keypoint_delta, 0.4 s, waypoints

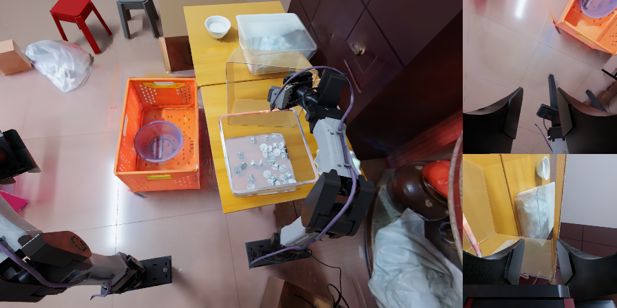R 237 573 543, -49 36 79, -1 -91 41, 53. L -478 574 199, -25 91 33, 85 4 53, 54. Camera 844, 7 90 42, 100 -8 0

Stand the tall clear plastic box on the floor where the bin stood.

R500483503498494507499482503 L499490493513497506504503504
